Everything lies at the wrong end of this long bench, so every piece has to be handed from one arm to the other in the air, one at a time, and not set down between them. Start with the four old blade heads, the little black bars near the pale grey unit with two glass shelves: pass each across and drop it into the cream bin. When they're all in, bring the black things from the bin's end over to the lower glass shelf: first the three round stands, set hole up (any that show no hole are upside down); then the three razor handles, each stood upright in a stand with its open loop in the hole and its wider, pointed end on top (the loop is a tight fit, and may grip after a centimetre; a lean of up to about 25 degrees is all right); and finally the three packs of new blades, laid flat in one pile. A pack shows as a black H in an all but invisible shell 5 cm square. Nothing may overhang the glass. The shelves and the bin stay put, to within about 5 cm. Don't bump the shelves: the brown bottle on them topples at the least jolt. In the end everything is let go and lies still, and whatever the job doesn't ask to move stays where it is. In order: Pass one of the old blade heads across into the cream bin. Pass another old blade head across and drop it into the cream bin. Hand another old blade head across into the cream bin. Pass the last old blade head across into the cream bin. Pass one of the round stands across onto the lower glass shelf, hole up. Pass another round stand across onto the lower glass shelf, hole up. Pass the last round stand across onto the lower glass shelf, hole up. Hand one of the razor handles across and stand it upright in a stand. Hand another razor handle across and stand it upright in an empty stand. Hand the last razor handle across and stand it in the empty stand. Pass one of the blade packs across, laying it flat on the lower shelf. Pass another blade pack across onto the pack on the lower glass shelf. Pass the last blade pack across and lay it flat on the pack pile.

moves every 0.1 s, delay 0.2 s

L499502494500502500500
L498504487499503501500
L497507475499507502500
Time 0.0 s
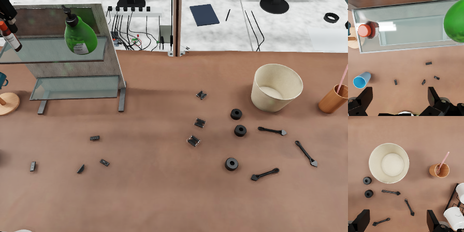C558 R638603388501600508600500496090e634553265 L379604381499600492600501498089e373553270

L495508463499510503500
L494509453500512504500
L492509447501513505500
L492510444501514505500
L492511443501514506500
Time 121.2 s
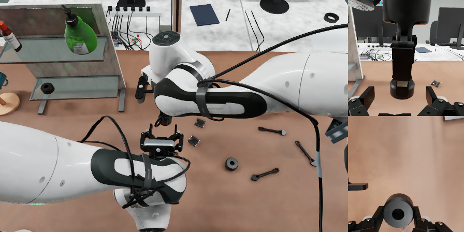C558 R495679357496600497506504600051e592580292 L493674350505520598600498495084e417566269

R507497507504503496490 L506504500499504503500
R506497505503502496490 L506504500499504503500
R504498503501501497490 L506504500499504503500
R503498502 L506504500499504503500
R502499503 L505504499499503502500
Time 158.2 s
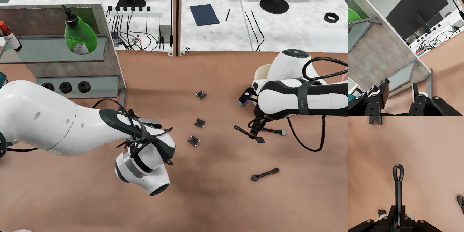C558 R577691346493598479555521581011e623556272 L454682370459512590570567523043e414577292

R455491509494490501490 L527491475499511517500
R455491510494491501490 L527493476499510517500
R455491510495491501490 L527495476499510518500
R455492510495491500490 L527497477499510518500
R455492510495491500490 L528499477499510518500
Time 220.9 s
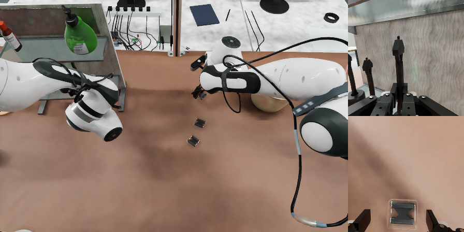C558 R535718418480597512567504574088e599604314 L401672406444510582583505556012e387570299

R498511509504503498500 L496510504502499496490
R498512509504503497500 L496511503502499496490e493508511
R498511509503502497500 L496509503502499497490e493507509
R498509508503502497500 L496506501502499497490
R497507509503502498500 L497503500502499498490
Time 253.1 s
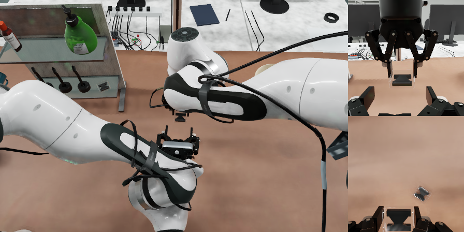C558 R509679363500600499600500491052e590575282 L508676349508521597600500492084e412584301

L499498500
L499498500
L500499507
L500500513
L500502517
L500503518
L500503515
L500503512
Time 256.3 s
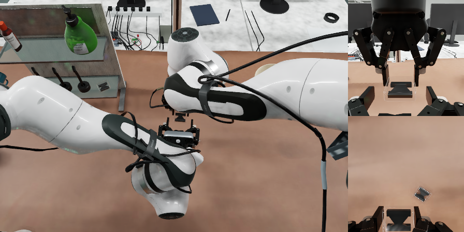C558 R509679363500600500600500491052e590575282 L509678359508521597600500492084e411586304

L499500500500500501460
L499500499500500500460
L499500499500500500460
R499499500500499500537 L499500499500500500460
R499499500500499500537
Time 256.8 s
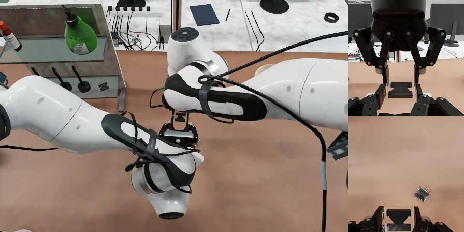C558 R509679363500600500600500491052e590575282 L508677359508521597600500492052e411586304

R499499500500499500537
R500499500500499500528
R500495500500500500516
R500491500
R501484500
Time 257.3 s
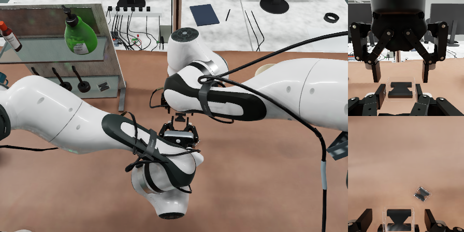C558 R509679363500600500600500491084e590575282 L509677359508521597600500492052e411586304

R503479499500502499500
R509484497499506499500 L493500503500498500490
R514492495499510498500 L486500506500497500490
R517505493499512498500 L474500511500494500490
R519516491499512498500 L463500515500492500490
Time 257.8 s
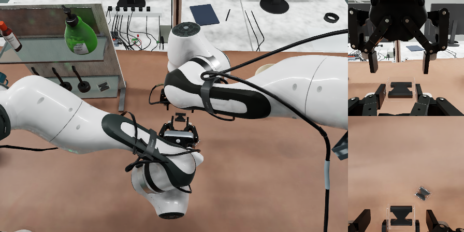C558 R509675364499600501599502489088e591573282 L508677359508521597600500492052e411586304

R519522490499512499500 L455499517501490500490
R517524491499512500500 L449497518501488500490
R516524491500512500500 L448495517501488499490
R515523490499512500500 L447492516502488499490
R517523488499512500500 L445489517502487498490
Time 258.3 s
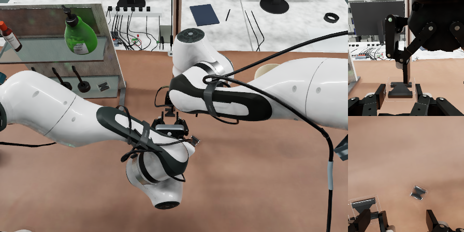C558 R513680363500600500597500476088e591573281 L497680366500522597600502500052e407586306

R526528486497512498500 L436488521503485499490
R533533484495512497500 L426487527504483499490
R538531483493510495500 L431485525504484500490
R542529482492508494500 L435484523505485500490e487477487
R549534479491509492500 L424483528505482501490e485475487
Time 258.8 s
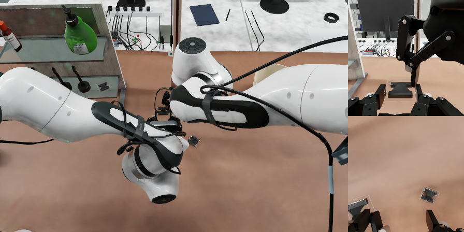C558 R509683365494600507594508468089e591573281 L492682368496525597600500504052e404586308

R550533479490508492500 L425481527506483501490
R551532479490507491500 L427481527507483501490
R553531479490506491500 L428480527507483502490
R554530478489506490500 L429479527508483502490
R555530478489505490500 L430479526508484502490
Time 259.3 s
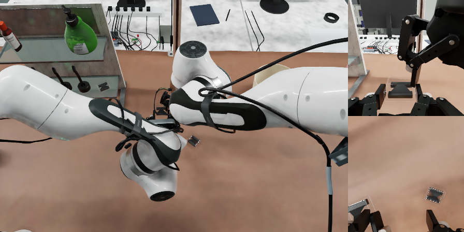C558 R506685365491599509592511464089e590573281 L490683369495528596600500506052e403585308

R555530478489505490500 L430479526508484502490
R555530478489505490500 L430479526508484502490
R555530478489505490500 L430479526508484502490
R555530478489505490500 L430479526508484502490
R555530478489505490500 L430479526508484502490
R555530478489505490500 L430479526508484502490
R555530478489505490500 L430479526508484502490
R555530478489505490500 L430479526508484502490
R500500500500500500500 L500500500500500500490
hold
R498496501 L504500498
R498496501 L503498499
R499496501 L503497499
R500497501 L502497499
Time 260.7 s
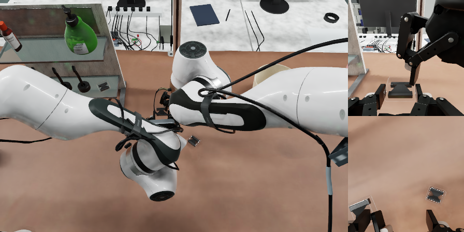C558 R506685365491599509592512463088e590573281 L490684369495529596600499505052e403585308

R501498500 L502497500
L501497501
L500496502
L499496502
L499496502
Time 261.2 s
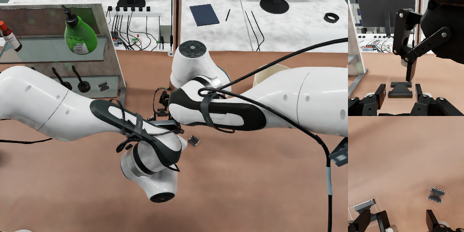C558 R505684365491599509592512464088e590573281 L491684368496529596600500505052e403585308

R501493500 L499496502
R501487500 L499496502
R504477498 L499496502
R506469497499501499500 L500496501
R517469495498503499500 L500496500
R526472494498504498500 L500496499
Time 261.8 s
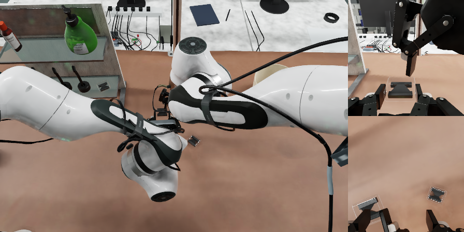C558 R505681366490599509592512463088e591572280 L491684369495529596600500506052e404585307

R533483493498505498500 L493496502501499500490
R538493490497506498500 L487496505501497500490
R541502487497507498500 L475495510501495500490
R542506486497507498500 L466494513502493499490
R540510486497507498500 L458493516502491499490
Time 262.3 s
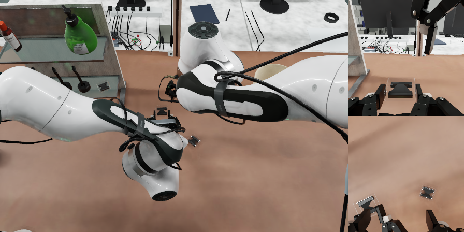C558 R511672366491599508591511461088e595568277 L490683369493528596600500507052e404585307

R537514487498508498500 L452492517502490499490
R531520488498508499500 L448492516503490500490
R525526490499508499500 L447491515503490500490
R517531491499507499500 L446492514503490500490
R512533492499507499500 L447491513503490500490
